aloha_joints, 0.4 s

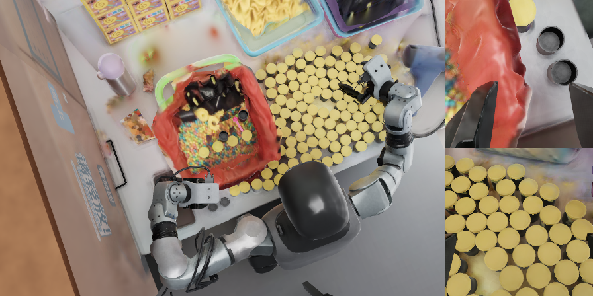R joints -30 -44 -30 -20 -10 77 80, 303 -270 170, 71 34 -62, 38 -92 -8, 82. L joints -85 115 -98 -19 -32 -24 -68, 143 204 115, -16 -49 -86, -94 34 -2, 45. Camera 84 178 1325, 13 -5 -99, -34 -94 0
[-1.487, 2.015, -1.714, -0.323, -0.552, -0.423, -1.182, 0.55, -0.516, -0.773, -0.523, -0.356, -0.170, 1.350, 1.392, 1.00]

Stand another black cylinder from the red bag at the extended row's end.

[-1.692, 1.684, -1.811, -0.253, -0.851, -0.050, -0.963, 0.56, -0.516, -0.773, -0.523, -0.356, -0.170, 1.350, 1.392, 1.00]
